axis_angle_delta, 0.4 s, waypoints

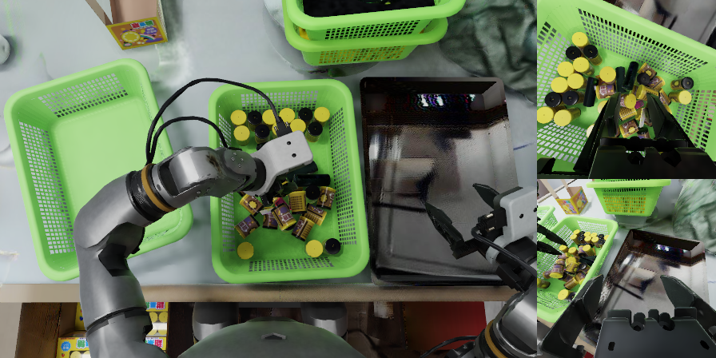R 229 -277 170, 73 33 -60, 36 -93 -8, 82. L 275 -32 105, 13 -56 -82, -92 -38 11, 34. Camera 145 9 708, 21 -1 -98, 0 -100 1

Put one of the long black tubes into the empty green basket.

left position: 1.2 -3.3 -1.5; rotation: 0.55 0.01 -0.83 5.0; gripper: 3.3
